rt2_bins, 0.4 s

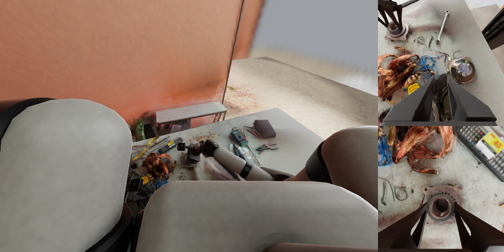R 413 60 41, 2 43 -90, 100 -9 -2, 56. L 197 261 113, 5 -64 -76, -100 -7 0, 27. Base. Camera 63 60 692, 70 0 -72, 0 -100 1

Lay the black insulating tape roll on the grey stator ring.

0 131 127 129 128 126 128 113 128 128 128 128 128 128 175 128 128 128
